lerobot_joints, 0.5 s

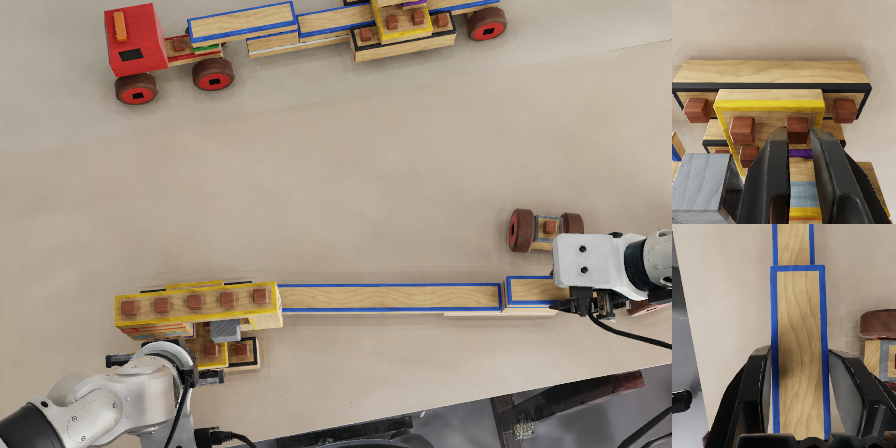R joints -92 -91 118 18 56 -23 63, 254 -242 77, 6 50 -87, 100 -10 1, 31. L joints -114 91 -121 -41 36 -21 -49, 222 169 66, 31 -2 -95, 2 100 -1, 13. Camera 70 17 929, 31 -3 -95, -10 -100 0
{"right_j1.pos": -92.0, "right_j2.pos": -90.8, "right_j3.pos": 117.8, "right_j4.pos": 18.0, "right_j5.pos": 55.6, "right_j6.pos": -22.6, "right_j7.pos": 62.8, "right_grip.pos": 39, "left_j1.pos": -113.5, "left_j2.pos": 90.8, "left_j3.pos": -121.4, "left_j4.pos": -41.1, "left_j5.pos": 35.6, "left_j6.pos": -20.6, "left_j7.pos": -48.6, "left_grip.pos": 16}

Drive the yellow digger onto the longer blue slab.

{"right_j1.pos": -88.3, "right_j2.pos": -87.2, "right_j3.pos": 117.9, "right_j4.pos": 23.2, "right_j5.pos": 56.7, "right_j6.pos": -28.8, "right_j7.pos": 64.5, "right_grip.pos": 0, "left_j1.pos": -113.5, "left_j2.pos": 90.8, "left_j3.pos": -121.4, "left_j4.pos": -41.1, "left_j5.pos": 35.6, "left_j6.pos": -20.5, "left_j7.pos": -48.6, "left_grip.pos": 0}
